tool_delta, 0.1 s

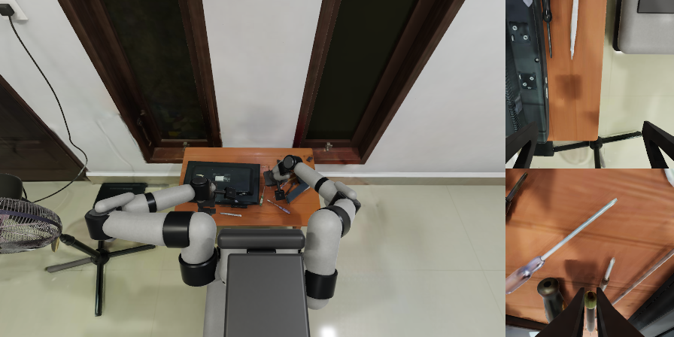R 104 1168 679, -6 97 24, -98 -1 -20, 10. L -170 1037 497, -1 100 -1, 1 -1 -100, 89. Camera 1191, 0 84 54, 100 -1 0

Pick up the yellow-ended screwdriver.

R504513458488501500495
